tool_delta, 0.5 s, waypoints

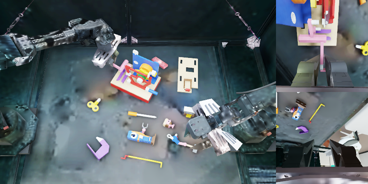R 164 732 207, -58 78 -22, 37 1 -93, 35. L -101 856 565, 6 100 -5, -46 -1 -89, 5. Camera 961, 1 89 45, 100 -1 0

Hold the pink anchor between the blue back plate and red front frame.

R500500500500500500501 L505496494502501501495
